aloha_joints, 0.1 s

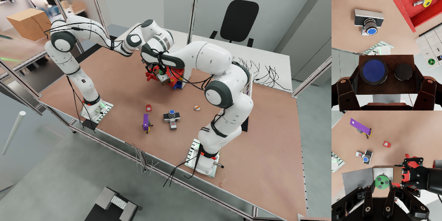R joints 45 -1 24 -99 -16 97 -72, 267 -35 426, 25 -11 -96, 60 80 7, 48. L joints -20 -6 -23 -126 -60 124 -58, 311 15 355, -27 -70 -66, 79 -55 26, 73. Camera -466 -403 1069, 53 25 -81, 43 -90 0
[-0.352, -0.111, -0.396, -2.198, -1.051, 2.163, -1.010, 0.83, 0.785, -0.017, 0.411, -1.721, -0.274, 1.695, -1.260, 0.54]

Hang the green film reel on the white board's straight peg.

[-0.352, -0.111, -0.396, -2.198, -1.051, 2.164, -1.010, 0.37, 0.797, 0.124, 0.419, -1.490, -0.350, 1.507, -1.095, 0.09]
